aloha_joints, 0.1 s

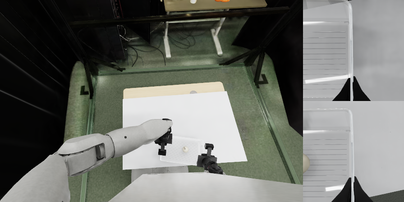R joints 39 0 -2 91 -8 -25 -6, 209 -247 69, 46 -7 -89, -16 -99 0, 3. L joints 28 19 -87 -68 -57 -38 62, 281 -3 71, -31 6 -95, 16 99 1, 3. Torso joints -65. Base. Camera 159 56 1043, 40 0 -92, -3 -100 -1
[0.490, 0.333, -1.515, -1.187, -0.993, -0.661, 1.079, 0.03, 0.673, 0.006, -0.036, 1.597, -0.135, -0.434, -0.097, 0.03, -0.065, 0.000, 0.000, 0.000]

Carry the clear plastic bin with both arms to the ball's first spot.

[0.489, 0.320, -1.517, -1.167, -1.008, -0.661, 1.057, 0.00, 0.668, -0.020, -0.019, 1.580, -0.170, -0.418, -0.113, 0.00, -0.065, 0.000, 0.000, 0.000]
